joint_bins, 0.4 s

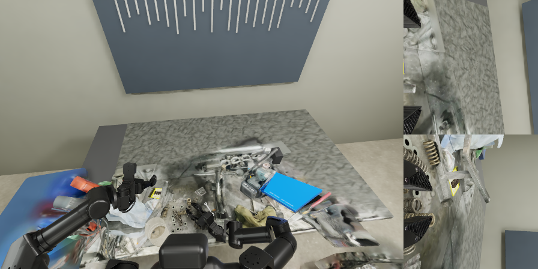R joints -56 -53 109 -116 -47 -22 -37, 416 4 65, 74 66 -16, 66 -75 0, 37. L joints 16 107 44 -133 143 30 53, 478 228 364, 81 -10 -58, -15 -99 -3, 105. Camera -83 -59 1214, 70 -3 -71, -6 -100 -2

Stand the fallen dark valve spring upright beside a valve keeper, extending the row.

111 120 111 83 64 174 102 93 128 128 128 128 128 128 128 255
